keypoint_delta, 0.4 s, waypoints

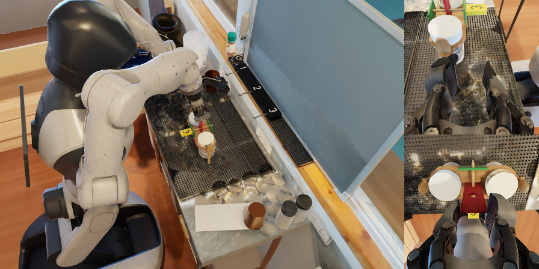R -3 870 778, 21 97 7, 32 -1 -95, 36. L -96 934 907, 29 35 -89, -95 2 -30, 31. Camera 1082, 0 78 62, 100 0 0

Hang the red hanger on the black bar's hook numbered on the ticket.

R651492500512499467489499535 L500500500496500498505500501
